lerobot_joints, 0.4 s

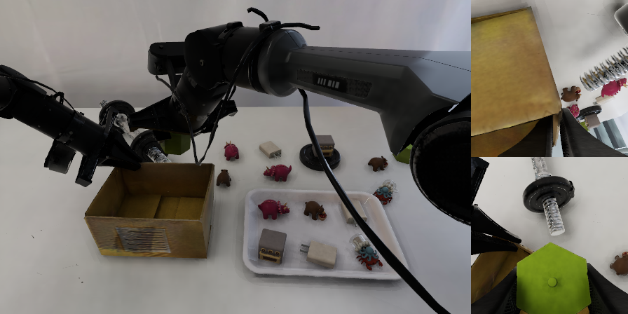R joints 41 125 -110 3 42 15, 438 88 175, 52 38 -76, 47 -88 -12, 47. L joints -1 126 -93 -52 67 -55, 458 183 95, 17 -66 -73, 96 -5 27, 6. Camera -8 -16 457, 80 1 -60, 0 -100 -1
{"right_j1.pos": 41.3, "right_j2.pos": 124.7, "right_j3.pos": -110.4, "right_j4.pos": 2.6, "right_j5.pos": 42.3, "right_j6.pos": 15.4, "right_grip.pos": 47, "left_j1.pos": -0.6, "left_j2.pos": 125.8, "left_j3.pos": -92.7, "left_j4.pos": -51.9, "left_j5.pos": 67.3, "left_j6.pos": -55.1, "left_grip.pos": 6}

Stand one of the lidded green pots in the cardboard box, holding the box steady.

{"right_j1.pos": 43.5, "right_j2.pos": 127.0, "right_j3.pos": -112.9, "right_j4.pos": 3.6, "right_j5.pos": 42.7, "right_j6.pos": 14.5, "right_grip.pos": 43, "left_j1.pos": -0.6, "left_j2.pos": 125.8, "left_j3.pos": -92.7, "left_j4.pos": -51.9, "left_j5.pos": 67.3, "left_j6.pos": -55.1, "left_grip.pos": 1}
